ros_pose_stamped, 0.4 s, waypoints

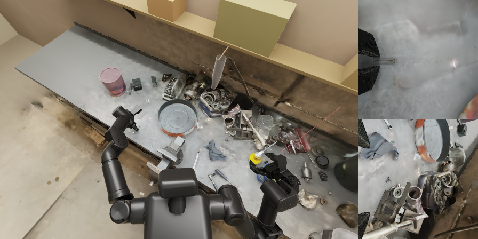R 267 -453 283, 77 26 -58, 36 -93 5, 95. L 607 312 15, 12 -12 -99, -71 -70 0, 16. Camera -48 -15 1302, 49 -1 -87, -4 -100 -1
right_pose: {position: {x: 0.2674, y: -0.4531, z: 0.2829}, orientation: {x: -0.872, y: -0.172, z: -0.454, w: 0.062}}
right_gripper: {position: 0.0946}
left_pose: {position: {x: 0.6071, y: 0.3118, z: 0.0149}, orientation: {x: 0.919, y: -0.386, z: 0.078, w: 0.032}}
left_gripper: {position: 0.0161}

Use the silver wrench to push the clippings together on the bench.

left_pose: {position: {x: 0.6084, y: 0.3072, z: 0.0350}, orientation: {x: 0.918, y: -0.387, z: 0.078, w: 0.032}}
left_gripper: {position: 0.0162}
